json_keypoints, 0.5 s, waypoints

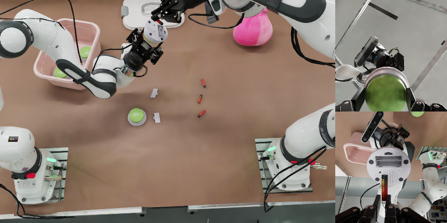R 347 -10 508, -1 81 -59, -100 -2 -2, 9. L 345 5 412, 1 -49 87, 56 72 40, 66. Camera -272 -23 1195, 39 -1 -92, -5 -100 -1
{"right": {"points": [347.3, -106.8, 578.5, 361.3, -9.3, 508.5, 332.1, -9.9, 507.9]}, "left": {"points": [343.8, 64.4, 307.7, 369.2, 36.3, 429.4, 320.7, -25.8, 394.8]}}

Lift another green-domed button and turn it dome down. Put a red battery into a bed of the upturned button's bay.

{"right": {"points": [345.4, -109.2, 576.3, 355.0, -12.2, 505.7, 334.8, -12.5, 505.3]}, "left": {"points": [342.6, 65.3, 308.4, 356.6, 21.8, 421.8, 330.5, -11.5, 402.7]}}
